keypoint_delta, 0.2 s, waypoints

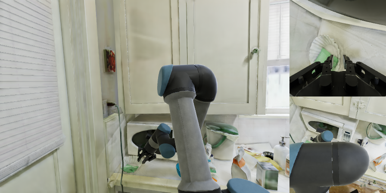R -37 503 882, -51 82 26, 86 50 11, 26. Camera 554, 0 9 100, 100 3 0

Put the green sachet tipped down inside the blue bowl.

R508487495505502503497497501
